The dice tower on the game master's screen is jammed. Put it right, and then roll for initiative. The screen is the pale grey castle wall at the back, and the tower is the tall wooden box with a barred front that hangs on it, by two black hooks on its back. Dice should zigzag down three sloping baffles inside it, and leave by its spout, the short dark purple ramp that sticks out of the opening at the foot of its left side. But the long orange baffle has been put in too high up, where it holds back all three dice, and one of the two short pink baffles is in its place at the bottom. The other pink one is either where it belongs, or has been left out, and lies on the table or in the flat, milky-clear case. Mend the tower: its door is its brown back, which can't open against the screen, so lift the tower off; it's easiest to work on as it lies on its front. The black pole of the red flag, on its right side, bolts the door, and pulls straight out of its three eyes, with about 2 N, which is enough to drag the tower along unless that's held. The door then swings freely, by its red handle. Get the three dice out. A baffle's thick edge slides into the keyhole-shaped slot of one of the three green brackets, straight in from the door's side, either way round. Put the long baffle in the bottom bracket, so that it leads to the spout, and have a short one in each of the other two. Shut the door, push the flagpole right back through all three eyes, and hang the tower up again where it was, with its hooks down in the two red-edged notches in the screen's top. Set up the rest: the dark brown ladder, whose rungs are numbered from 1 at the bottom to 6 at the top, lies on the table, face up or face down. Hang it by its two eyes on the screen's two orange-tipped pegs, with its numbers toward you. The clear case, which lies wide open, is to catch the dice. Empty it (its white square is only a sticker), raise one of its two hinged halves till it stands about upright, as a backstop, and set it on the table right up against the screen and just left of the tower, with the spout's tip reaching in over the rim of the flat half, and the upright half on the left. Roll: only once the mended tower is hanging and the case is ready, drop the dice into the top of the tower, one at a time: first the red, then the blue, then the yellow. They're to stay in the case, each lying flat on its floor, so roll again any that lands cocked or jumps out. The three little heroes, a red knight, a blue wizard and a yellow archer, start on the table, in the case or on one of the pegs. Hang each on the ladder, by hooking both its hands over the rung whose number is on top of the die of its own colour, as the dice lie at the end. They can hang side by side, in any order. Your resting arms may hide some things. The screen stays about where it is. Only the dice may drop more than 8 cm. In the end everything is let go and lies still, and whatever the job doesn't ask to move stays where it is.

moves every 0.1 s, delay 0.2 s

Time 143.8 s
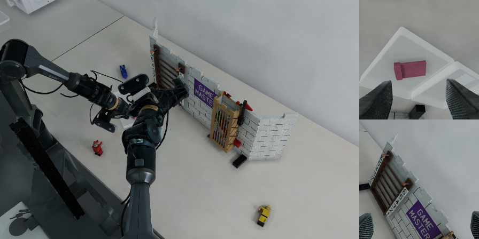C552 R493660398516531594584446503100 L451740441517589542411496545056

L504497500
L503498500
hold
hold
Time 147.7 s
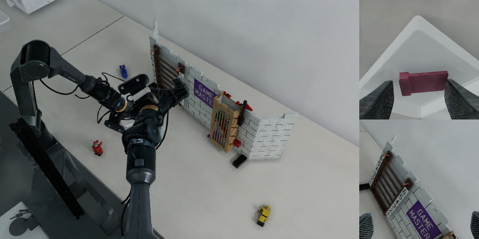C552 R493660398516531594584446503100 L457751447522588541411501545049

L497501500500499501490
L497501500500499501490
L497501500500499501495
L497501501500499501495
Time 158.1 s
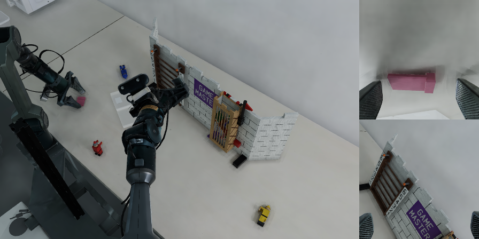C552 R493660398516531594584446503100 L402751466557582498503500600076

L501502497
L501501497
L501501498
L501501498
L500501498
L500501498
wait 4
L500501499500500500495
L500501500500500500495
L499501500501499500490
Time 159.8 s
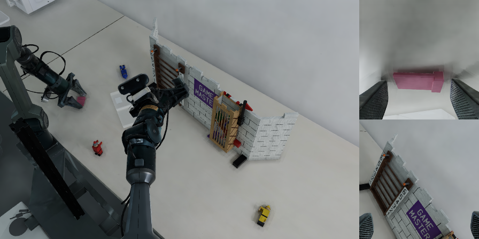C552 R493660398516531594584446503100 L403752464558581496505501600062

L498501502500498501490
L498501502500499501490
L497500502500499501490
L498500502500499501490
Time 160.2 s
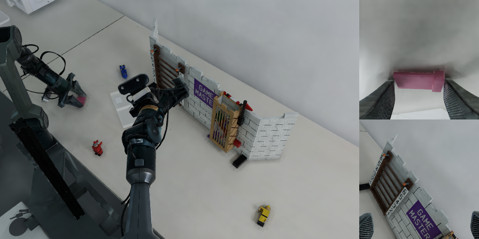C552 R493660398516531594584446503100 L404752464558581496505501600048

L498500502500499501490
L498500502500499501490
L498500502500499501495
L498500502500499501495
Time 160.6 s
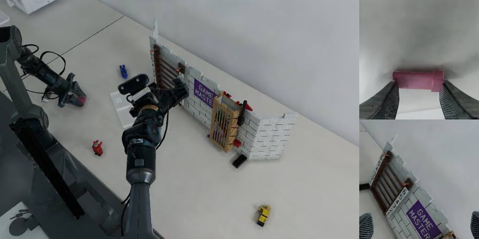C552 R493660398516531594584446503100 L404752464558581496505501600043

L498486502500499501495
L498471502500499501505
L498447502
L502426503
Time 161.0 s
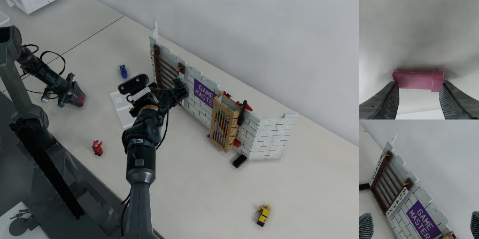C552 R493660398516531594584446503100 L402750464556583497503502600043

L515433514514508499500
L526450524526515501500
L534474533537521505500
L537488541543522507500
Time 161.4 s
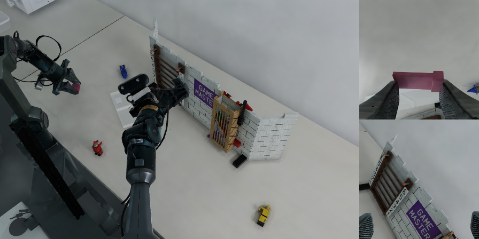C552 R493660398516531594584446503100 L404733468554584503509491599043

L533495542546522512500
L530498537546522515500
L521498529543521521500
L514497524540520526500
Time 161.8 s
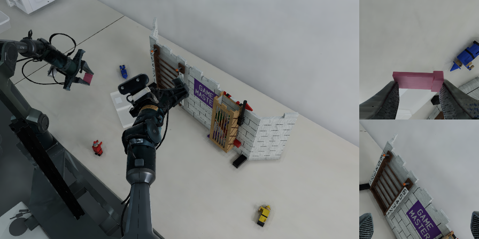C552 R493660398516531594584446503100 L415734479546584529537452580043

L506494519537519530500
L502491515536519532500
L497486511534518535500
L494482507532518538500
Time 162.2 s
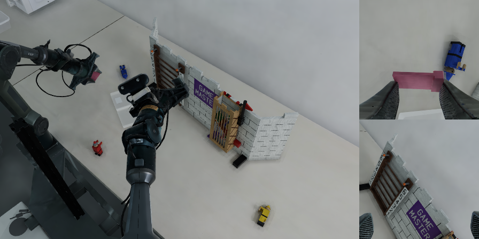C552 R493660398516531594584446503100 L417736485529580553569444546043

L486481501528515541500
L479480497525512543500
L479497495519510538500
L481515494515507532500
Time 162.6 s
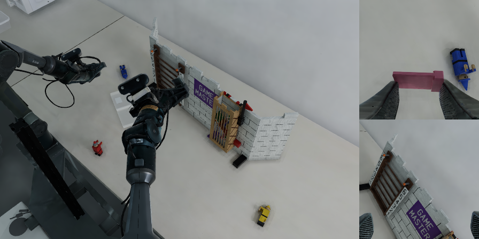C552 R493660398516531594584446503100 L414733485507567574595473515043

L489532496509504518500
L498537499505503507500
L505530502
L507523502501501497500
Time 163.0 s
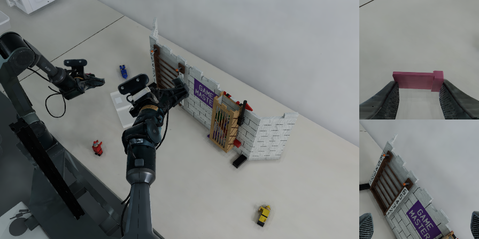C552 R493660398516531594584446503100 L407742483493558581600502507043

L506512502501500497500
L504504502501500497500
L504499501
L503498501
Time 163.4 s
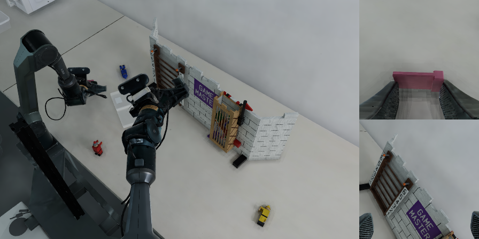C552 R493660398516531594584446503100 L408748483494558581600501507043

L502498501
L502498501
L502499501
L502499501
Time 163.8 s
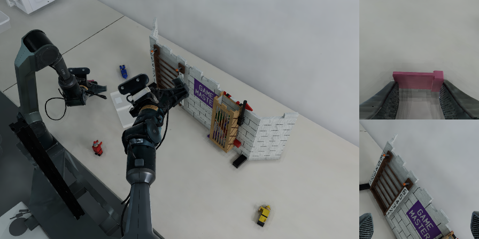C552 R493660398516531594584446503100 L408748484495557582600500506043

L502499501
L502499501
L502499501
L502499501
L502499501
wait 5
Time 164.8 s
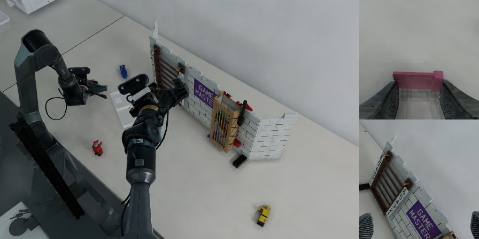C552 R493660398516531594584446503100 L409748484495557582600499506043

L499504500499499500490
L499508500498499500490
L499511499
L499514498497499500490
L499510499
L499506500
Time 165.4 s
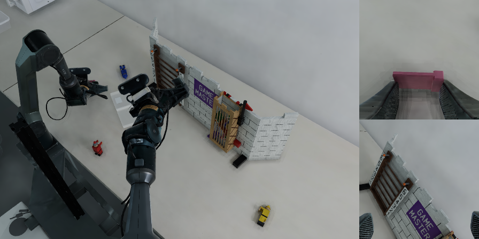C552 R493660398516531594584446503100 L409750484495559581600499507043

L498504500
L498504499
L498504499499500501535
L498504499499500501535
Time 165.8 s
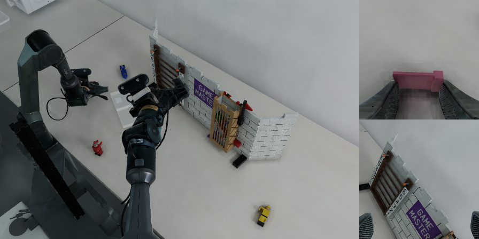C552 R493660398516531594584446503100 L409750484495559581600498507043

L498503499499500501524
L498502499499500501506
L499501499
hold
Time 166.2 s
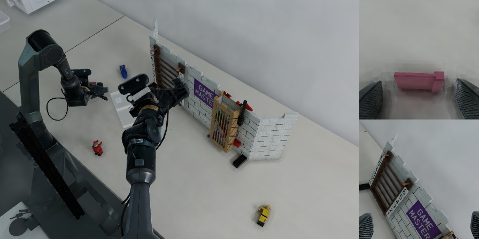C552 R493660398516531594584446503100 L409751484495560580600499507076

hold
L501492488
L502483476
L511475466499503497500
